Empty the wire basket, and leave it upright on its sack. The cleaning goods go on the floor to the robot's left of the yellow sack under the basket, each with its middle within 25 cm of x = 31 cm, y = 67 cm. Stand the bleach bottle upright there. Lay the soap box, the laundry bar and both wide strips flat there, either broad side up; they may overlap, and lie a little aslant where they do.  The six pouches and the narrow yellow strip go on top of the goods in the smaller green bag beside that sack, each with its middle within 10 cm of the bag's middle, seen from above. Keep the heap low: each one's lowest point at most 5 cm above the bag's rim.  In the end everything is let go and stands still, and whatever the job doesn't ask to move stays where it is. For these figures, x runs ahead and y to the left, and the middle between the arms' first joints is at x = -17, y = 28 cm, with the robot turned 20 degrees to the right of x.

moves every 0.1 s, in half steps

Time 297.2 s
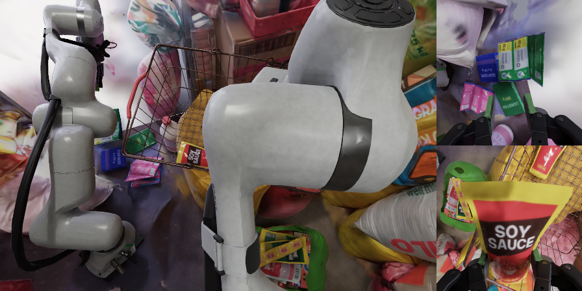C565 R533621300502600503473498596056e522614200 L367721422487582444490555583043e393661345

R471492517506490508490
R471488517506490508490
R476482511506492505490
R486482507504494502490
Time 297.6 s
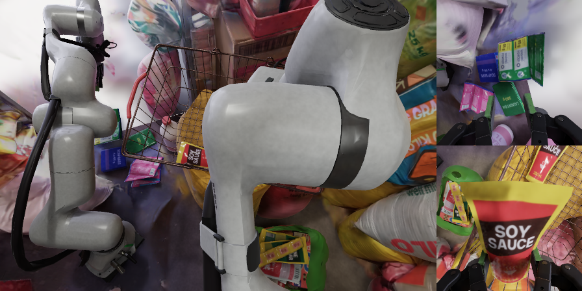C565 R530621302498600504470495595056e522614200 L367721422487582444490555583043e393661345

R493484505
R499488503
R502494503
R504500502
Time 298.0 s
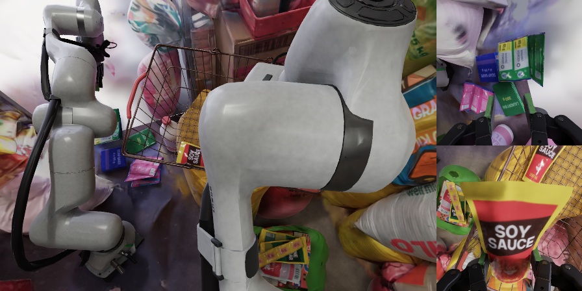C565 R529619303498600506469493595056e522614201 L367721422487582444490555583043e393661345

R503504501
R501504497
hold
R499500496
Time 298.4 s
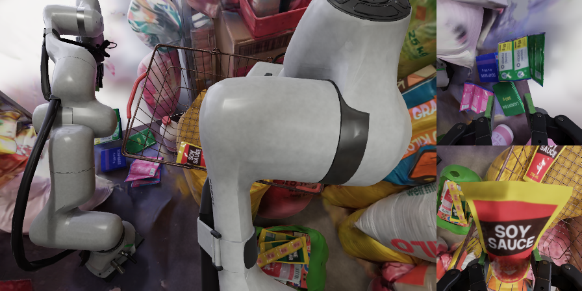C565 R530620303498600505469495595056e522614202 L367721422487582444490555583043e393661345

R499498496
R499498496
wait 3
R502482482
R502462464503500501490
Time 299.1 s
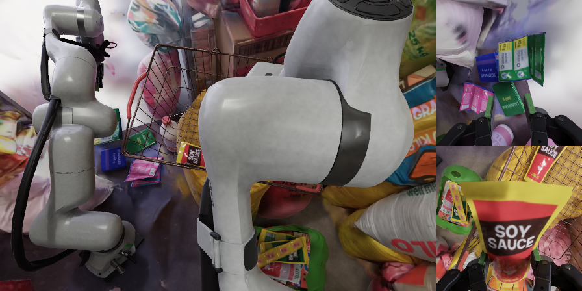C565 R530619302498600505469495595056e522614202 L367721422487582444490555583043e393661345

R506460438506498501490
R510468418507498503490
R511480406507496503490
R513500394506496501490
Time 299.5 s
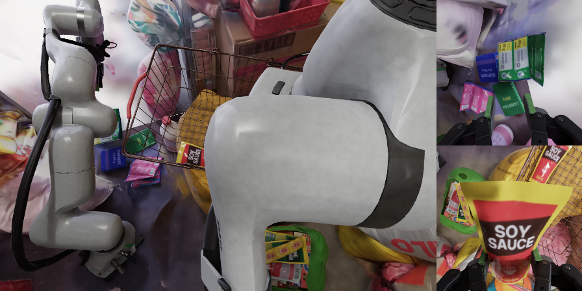C565 R531613293496600508469491595056e523613195 L367721422487582444490555583043e393661345

R514516389504496499490
R514528389506494498490
R508530419507496495490
R509540424507496495490
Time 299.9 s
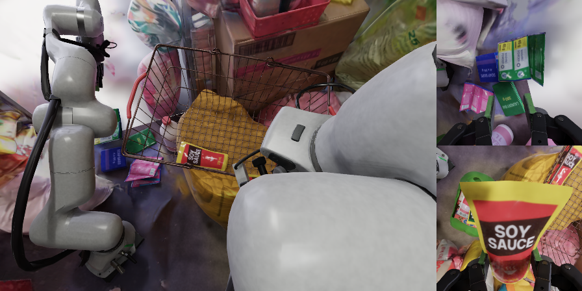C565 R533613278494599509468489594056e526612178 L367721422487582444490555583043e393661345

R511550424508496494490
R515558419509496496490
R513548438508496494490
R516562441509496496490
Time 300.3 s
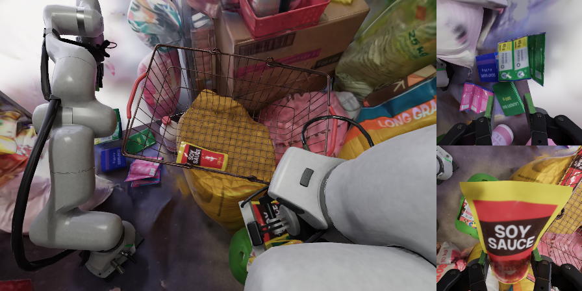C565 R534618268492599510467487593056e528613164 L367721422487582444490555583043e393661345

R517574447509496496490
R523590448508496494490
R519574460508496494490
R521580467508498494490
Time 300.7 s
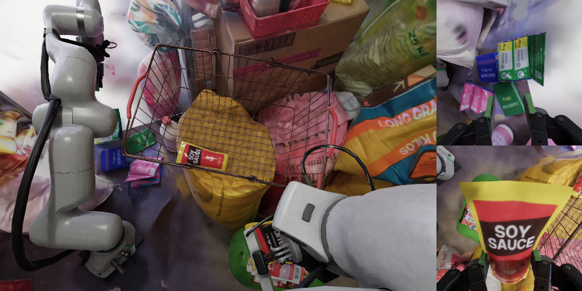C565 R536627262491599512465486593056e530617152 L367721422487582444490555583043e393661345

R521586474508498494490
R522598475508498494490
R521580481507498495490
R520584479507498495490
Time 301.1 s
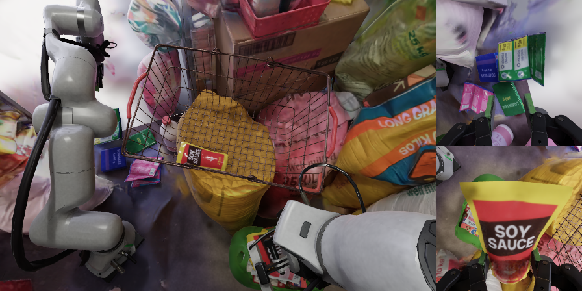C565 R537638259489599512464485592056e531621145 L367721422487582444490555583043e393661345

R518586480507498493490
R521596481507498493490
R518578483507500493490
R519580482507500493490
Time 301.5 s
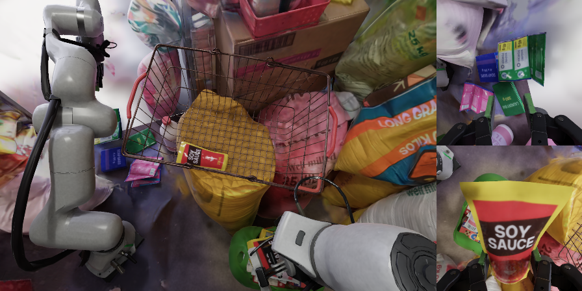C565 R538650258488599511463485592056e532624139 L367721422487582444490555583043e393661345

R521582481508500494490
R524592479508498494490
R521574481508498494490
R524576479507498493490
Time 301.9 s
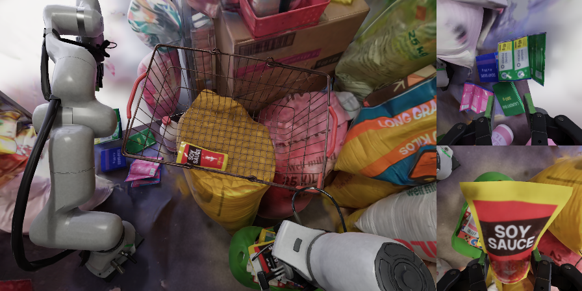C565 R540662256487598511462485591056e533627134 L367721422487582444490555583043e393661345

R528578476507498493490
R531586474507498493490
R527568479508500494490
R528570476510500493490
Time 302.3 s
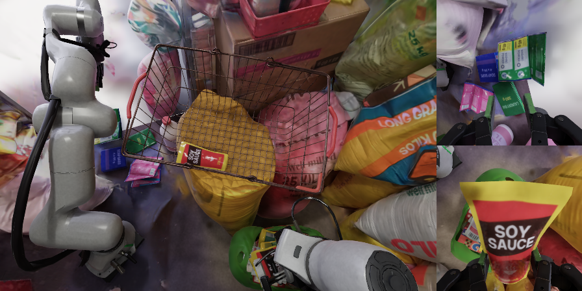C565 R543673253486598510462485591056e533630130 L367721422487582444490555583043e393661345

R531574474510500493490
R534584472509498492490
R529566475507498493490
R529568475508498494490
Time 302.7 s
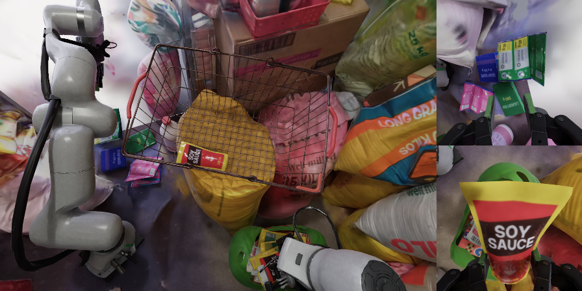C565 R546684250485598510461485591056e533633127 L367721422487582444490555583043e393661345

R530570477508500494490
R536580475510500493490
R530564480509500492490
R528568481509500492490
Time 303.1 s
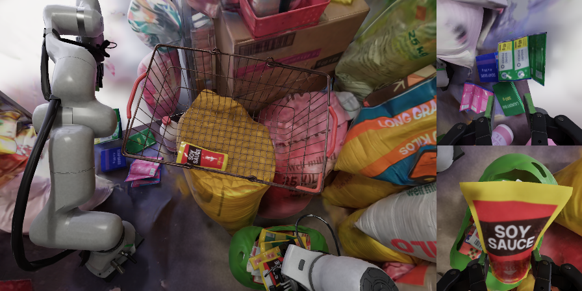C565 R550695248485598510461484591056e532635124 L367721422487582444490555583043e393661345

R529570483509498492490
R530570484509498492490
R529572485507498493490
R525568488507500493490
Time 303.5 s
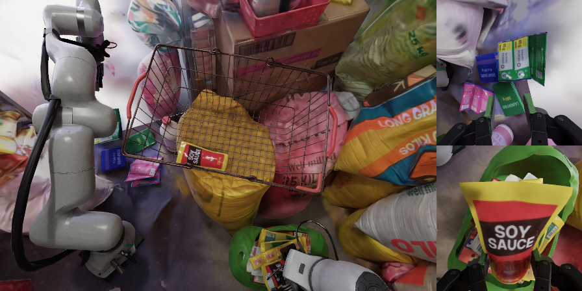C565 R553705246484598511461484590056e531636123 L367721422487582444490555583043e393661345

R522556493507500493490
R520546494507500493490
R517528496507500493490
R515514497506500491490
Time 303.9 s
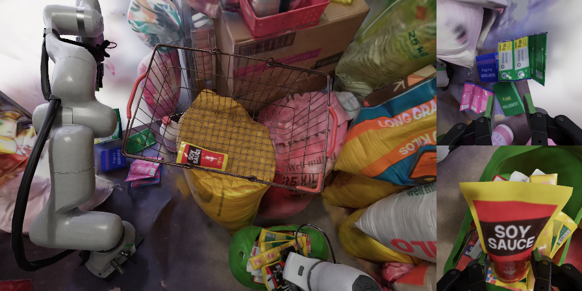C565 R554712246484598512461483590056e531637122 L367721422487582444490555583043e393661345

R515504497506500491514
R513502498505500489514
R513502498505500489514
R513502498505500489511
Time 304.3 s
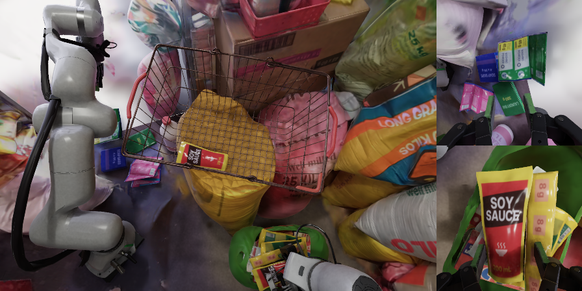C565 R555712246485598513461482590070e531637122 L367721422487582444490555583043e393661345

R508502494504500492500
R503502493504500495500
R498502494
R498500497
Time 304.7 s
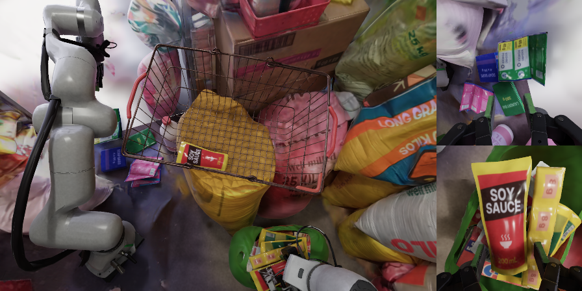C565 R556713245488598514460482590069e529637121 L367721422487582444490555583043e393661345

hold
hold
hold
R502478499
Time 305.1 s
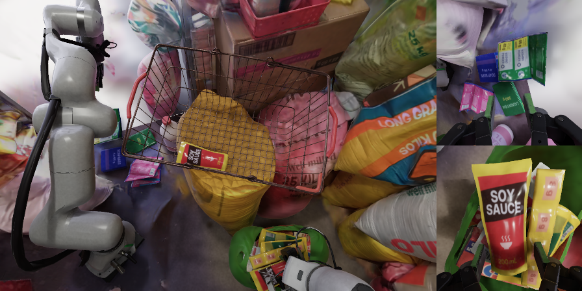C565 R556712245488598515460481590069e529639120 L367721422487582444490555583043e393661345

R503456498
R505434497
R503418493
R494386499
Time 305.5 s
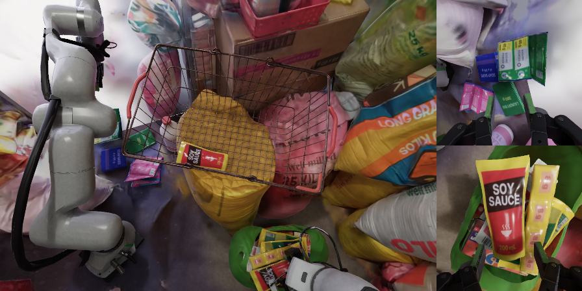C565 R558705245490598516460482590069e528639119 L367721422487582444490555583043e393661345

R483362504495502506500
R466344518492504506500
R454338532491506504500
R442342547488508503460
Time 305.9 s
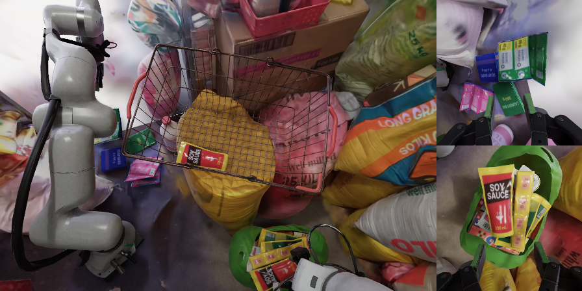C565 R555684245492598517461481590069e528639120 L367721422487582444490555583043e393661345

R437348557483510504460
R453396552482508505460
R467442544483506507460
R480480535483504507463
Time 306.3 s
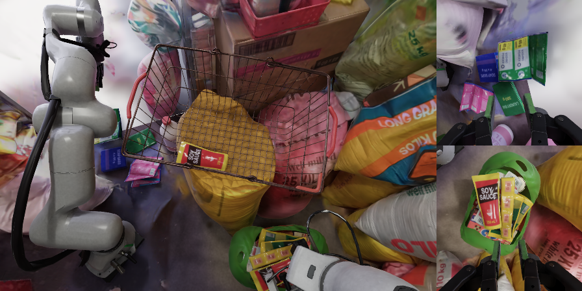C565 R551668249494599515464484592022e530633126 L367721422487582444490555583043e393661345

R484496526487502509471
R482498520488502508484e519474535
R480494516491502508500
R484494516493502507500
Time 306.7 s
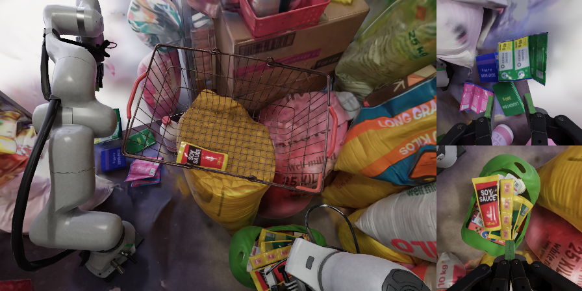C565 R549668250492599512465487593000e530631129 L367721422487582444490555583043e393661345

R490496514495500506500
R497500509
R501502504
hold
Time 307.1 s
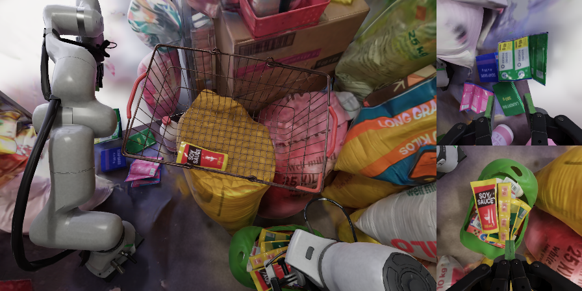C565 R548668252490599509465488593000e532629132 L367721422487582444490555583043e393661345

hold
R499500496
R499500496
R499500496
R499500496
R499500496
R499500496
R499500496
R485458510499504498500
R471416525498508497500
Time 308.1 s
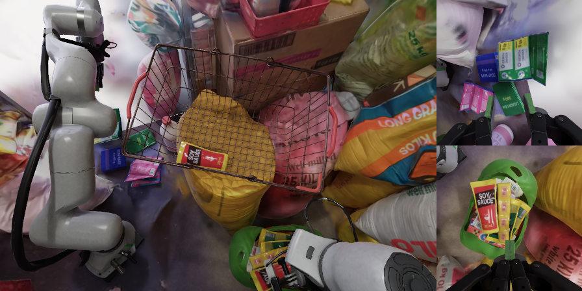C565 R548666252490599509466488593000e532628132 L367721422487582444490555583043e393661345

R459378540496512498500
R456358556493512497500
R460356573490514500500
R466358586488514501500
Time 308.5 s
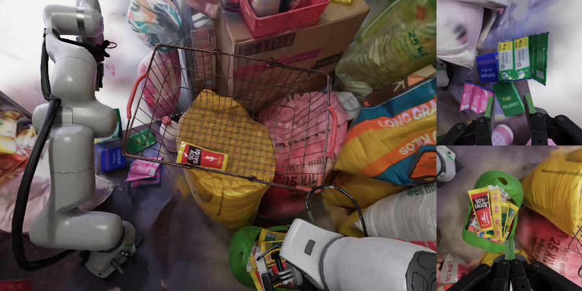C565 R541645255490599512472486595000e531624139 L367721422487582444490555583043e393661345

R471364600489516502500
R474368607491518504500
R472380623491520504500
R470392634492522506500
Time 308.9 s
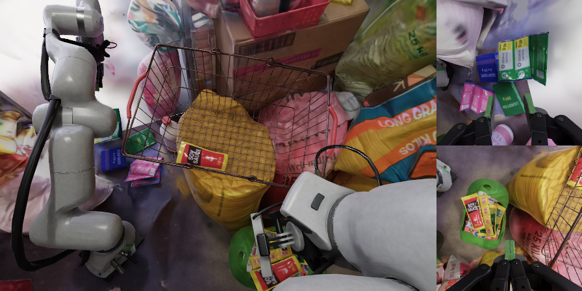C565 R536626266487599512481486597000e529616157 L367721422487582444490555583043e393661345

R471426638491520504500
R475454638489518502500
R480478634489518502500
R488492603491514501500
